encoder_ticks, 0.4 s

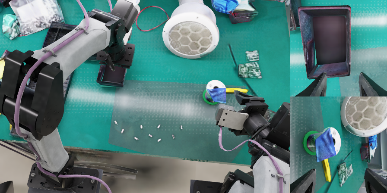R joints -25 48 14 -7 -40 -100, 257 -238 128, 79 35 -50, 56 -11 82, 58. L joints -20 104 80 -54 -4 -16, 361 121 123, 21 1 -98, -7 -100 -2, 39. Camera -69 -7 840, 41 4 -91, 10 -99 0
1765,2592,2208,1969,1590,908,58,1818,3234,2955,1431,1997,1872,39

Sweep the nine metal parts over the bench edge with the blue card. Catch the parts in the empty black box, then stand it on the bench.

1746,2644,2171,2053,1514,795,50,1808,3270,2978,1433,1989,1857,38
